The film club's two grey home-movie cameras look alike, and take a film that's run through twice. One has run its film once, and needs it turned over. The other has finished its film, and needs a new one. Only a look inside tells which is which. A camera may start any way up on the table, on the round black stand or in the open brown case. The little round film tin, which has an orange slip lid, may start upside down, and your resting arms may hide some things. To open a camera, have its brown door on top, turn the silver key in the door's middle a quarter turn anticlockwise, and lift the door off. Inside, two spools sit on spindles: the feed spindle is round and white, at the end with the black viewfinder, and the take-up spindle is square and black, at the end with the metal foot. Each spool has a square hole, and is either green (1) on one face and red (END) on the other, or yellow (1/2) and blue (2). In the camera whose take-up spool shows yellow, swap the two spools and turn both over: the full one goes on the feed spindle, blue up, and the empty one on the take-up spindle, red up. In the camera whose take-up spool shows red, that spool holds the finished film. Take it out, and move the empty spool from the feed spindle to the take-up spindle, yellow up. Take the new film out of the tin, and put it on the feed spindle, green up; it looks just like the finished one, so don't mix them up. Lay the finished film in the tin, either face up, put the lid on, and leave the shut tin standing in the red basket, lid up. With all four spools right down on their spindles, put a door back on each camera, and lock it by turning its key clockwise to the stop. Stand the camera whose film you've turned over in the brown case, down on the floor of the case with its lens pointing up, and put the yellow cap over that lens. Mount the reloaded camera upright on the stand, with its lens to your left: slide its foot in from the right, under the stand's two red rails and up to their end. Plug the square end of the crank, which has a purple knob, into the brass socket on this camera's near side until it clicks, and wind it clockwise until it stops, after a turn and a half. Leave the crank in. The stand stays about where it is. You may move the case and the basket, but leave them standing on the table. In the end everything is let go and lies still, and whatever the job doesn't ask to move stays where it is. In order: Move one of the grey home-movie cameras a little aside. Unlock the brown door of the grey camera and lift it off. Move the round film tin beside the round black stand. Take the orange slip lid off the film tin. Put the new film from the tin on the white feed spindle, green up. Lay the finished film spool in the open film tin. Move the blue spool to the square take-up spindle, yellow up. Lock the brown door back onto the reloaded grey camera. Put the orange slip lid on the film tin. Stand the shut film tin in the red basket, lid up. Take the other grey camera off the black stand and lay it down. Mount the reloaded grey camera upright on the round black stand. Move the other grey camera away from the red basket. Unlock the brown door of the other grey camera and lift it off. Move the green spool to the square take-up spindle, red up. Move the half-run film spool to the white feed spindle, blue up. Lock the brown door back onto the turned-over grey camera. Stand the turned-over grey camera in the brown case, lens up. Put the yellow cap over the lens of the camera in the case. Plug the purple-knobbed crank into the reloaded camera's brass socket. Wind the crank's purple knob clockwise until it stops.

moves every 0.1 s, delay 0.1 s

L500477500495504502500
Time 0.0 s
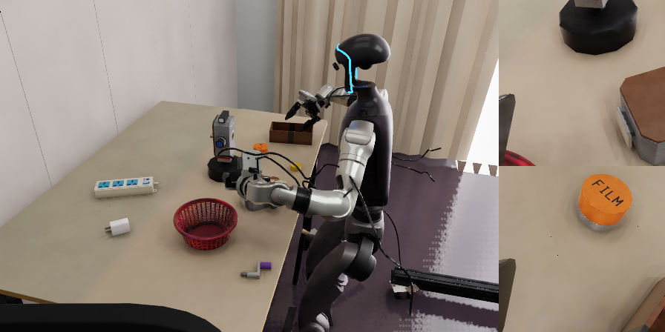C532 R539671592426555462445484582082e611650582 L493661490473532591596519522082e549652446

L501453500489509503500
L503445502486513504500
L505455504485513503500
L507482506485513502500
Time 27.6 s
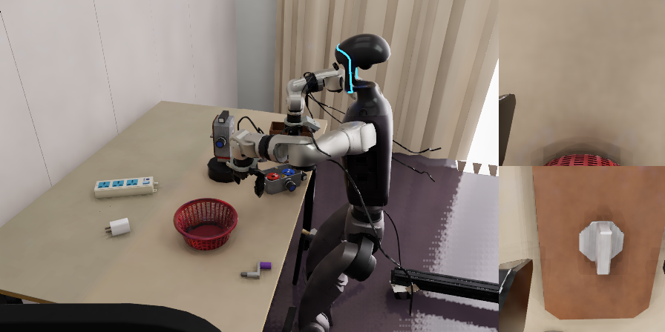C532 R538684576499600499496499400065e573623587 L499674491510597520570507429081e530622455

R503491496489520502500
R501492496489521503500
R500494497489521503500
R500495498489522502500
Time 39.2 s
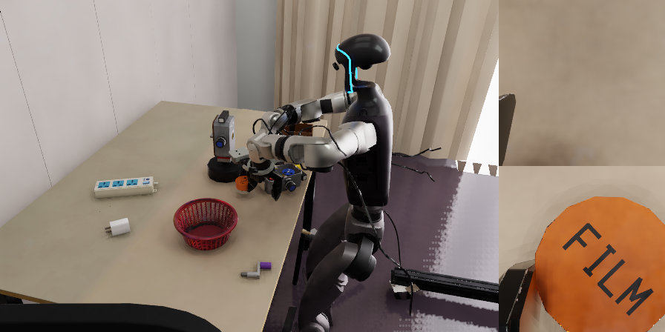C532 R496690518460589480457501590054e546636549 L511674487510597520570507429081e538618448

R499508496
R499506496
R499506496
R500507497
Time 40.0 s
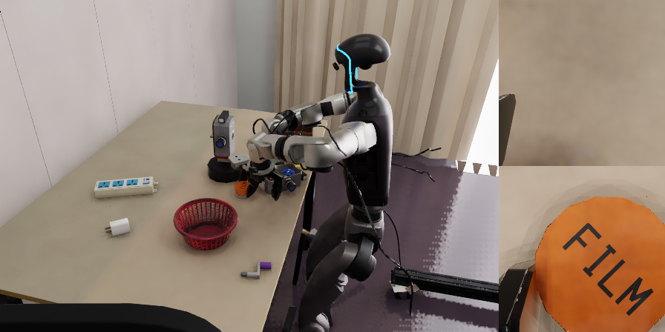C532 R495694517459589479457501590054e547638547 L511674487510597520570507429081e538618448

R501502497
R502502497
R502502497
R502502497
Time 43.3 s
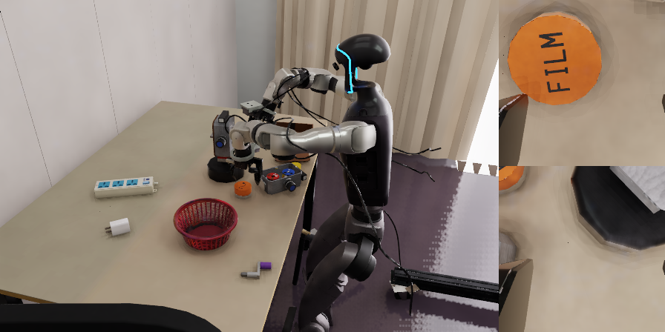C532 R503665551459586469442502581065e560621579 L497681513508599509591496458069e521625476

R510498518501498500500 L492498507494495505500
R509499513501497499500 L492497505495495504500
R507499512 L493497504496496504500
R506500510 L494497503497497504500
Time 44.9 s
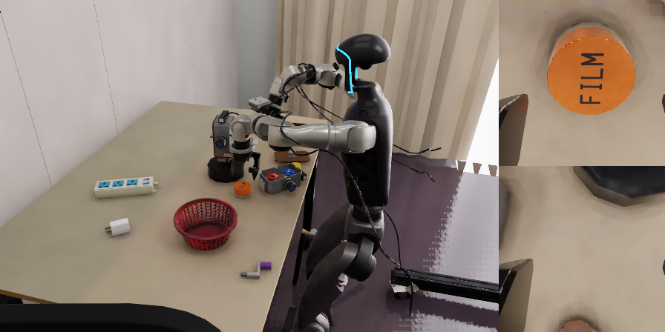C532 R510665560464588469438503579065e566620583 L495681519501600500594499467069e520625485

R499498501
hold
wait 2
L500508499
L501515499500501500500
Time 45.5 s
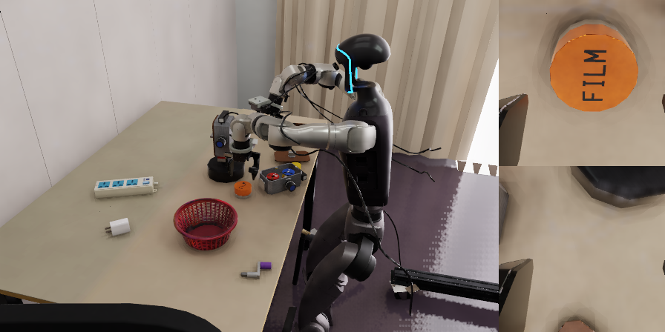C532 R510664560463588469438502579065e566620583 L494681518501600500594499467069e520626485

L502519498
L502517499
L501514500
L502510501
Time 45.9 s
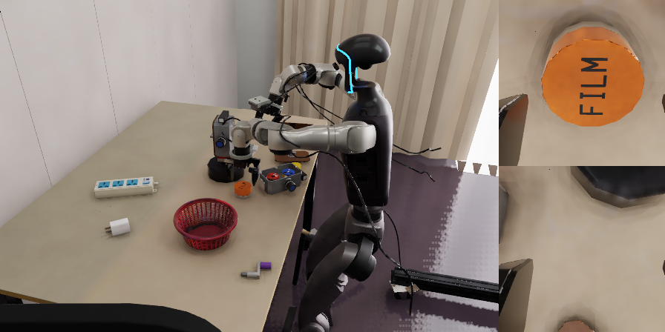C532 R510664560463588469438502579065e566619583 L495686517501600499594499467069e520628485

L501509501
L500509500
L500510501
L500510501
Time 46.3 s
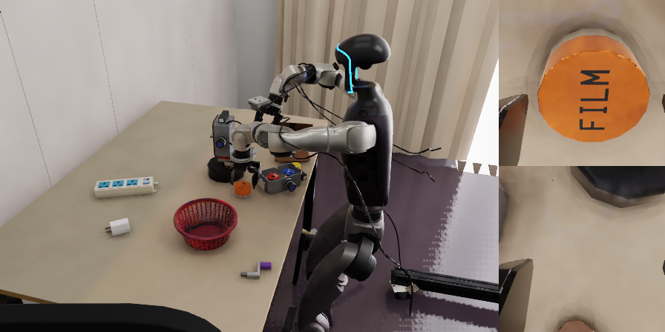C532 R510664560463588469438502579065e566619583 L494689517501600500594499466069e520630485

L500509501
L500506500
L501504500
L502503500
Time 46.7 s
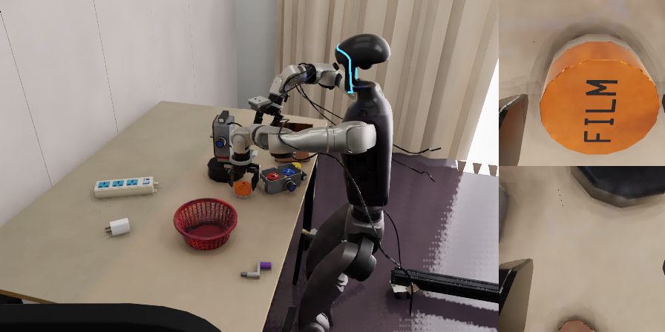C532 R510664560463588469438502579065e566619583 L494691518500600500594500466069e520631486

L502503500
L502503500
L502503500
L501502500
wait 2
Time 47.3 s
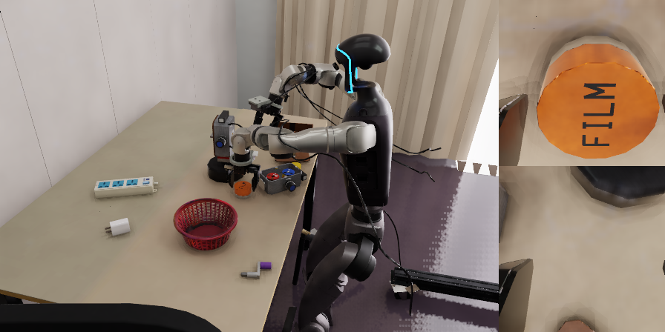C532 R510664560463588469438502579065e566619583 L494691518501600500594499466069e520631486

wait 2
L500500500500501500460
L501500500500501500460
L500500500500500500460
L500500499500500500460
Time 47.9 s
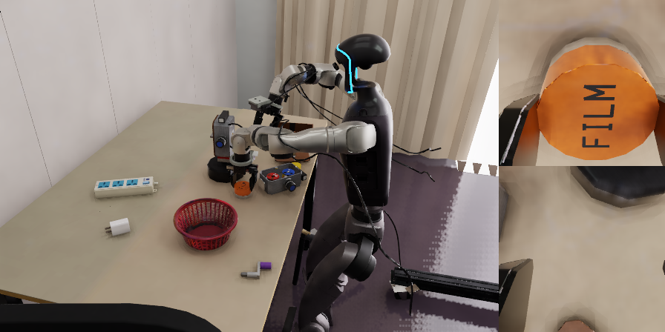C532 R510664560463588469438502579065e566619583 L494691518501600500594499466053e520631486

L500500499500500500460
L500500500500500500460
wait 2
L500496500
L500492500
L500481500
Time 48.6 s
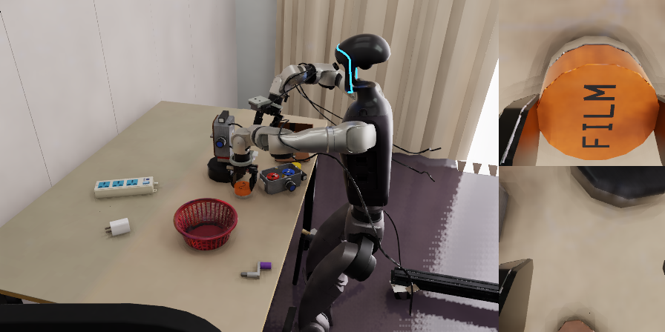C532 R510664560463588469438502579065e566619583 L494691518501600500594499466053e520631486

L500471501
L501472488
L504478474
L505485472
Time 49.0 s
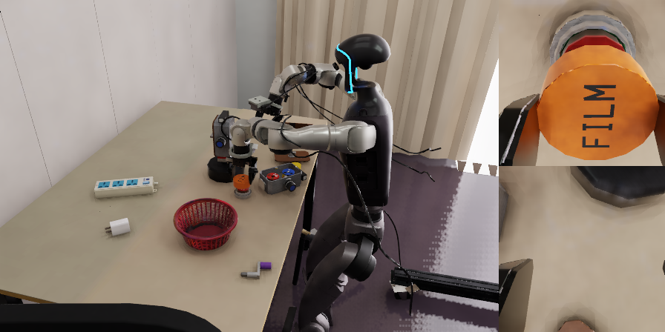C532 R510664560463588469438502579065e566619583 L494682512500600499594500467053e520626481

L507501480
L505514484
L503520484501500500490
L502517487
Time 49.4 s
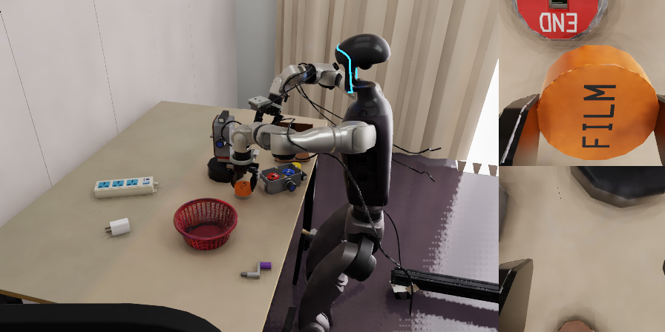C532 R510664560463588469438502579065e566619583 L496685504501600499594499467053e521626473

L501513491
L501511496
L500510500
L500509501
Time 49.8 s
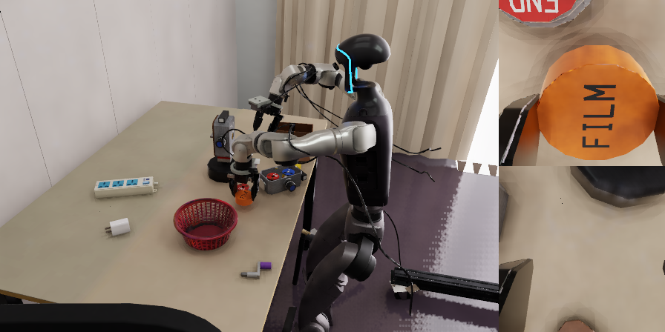C532 R510664560463588469438502579065e566619583 L496689501501600499594499467053e522628471

L500509502
L499507501
L499507501
L499507501
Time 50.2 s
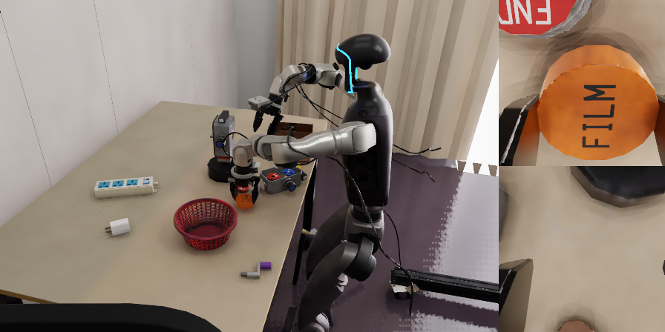C532 R510664560463588469438502579065e566619583 L496693502501600500594499467053e522630471

L499507501
L499504501
hold
hold
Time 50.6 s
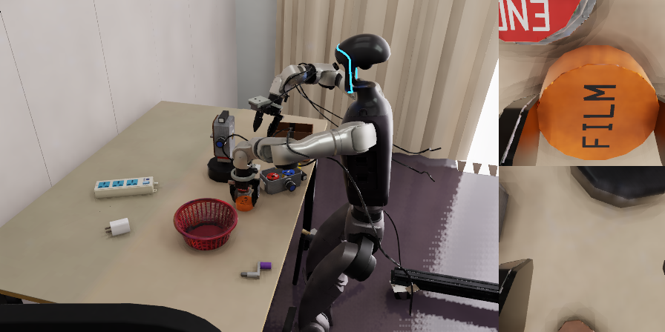C532 R510664560463588469438502579065e566619583 L496694502501600500594499467053e522631471

hold
L500500501501500500514
L500500501501500500510
L500500501501500500508
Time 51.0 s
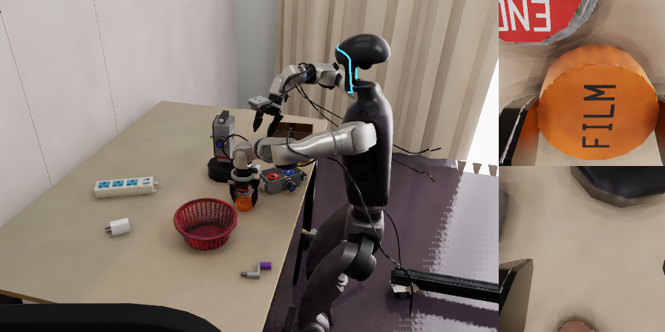C532 R510664560463588469438502579065e566619583 L496694502501600500594499467063e522631471

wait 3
L500497500
L501495500
L501480501
L500466504500501500500
